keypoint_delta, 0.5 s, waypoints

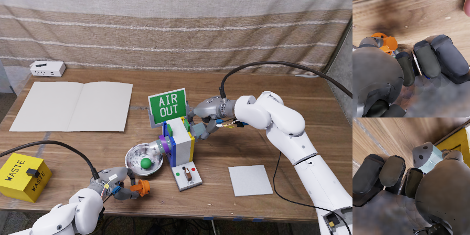R 87 698 556, -24 97 -9, 34 0 -94, 46, tips -17 -139 238, -16 -193 238, 4 -138 136, 28 -137 128, 36 -151 114. L -120 762 370, 36 93 -2, -38 17 91, 22, tips -53 152 220, -51 183 221, -24 140 124, -1 144 121, 16 150 113. Camera 824, 1 75 66, 100 -1 0

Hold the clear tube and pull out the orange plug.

R500500500515500457484500543t500501500i500500500 L514519486501499483484508523t500500500i500500500
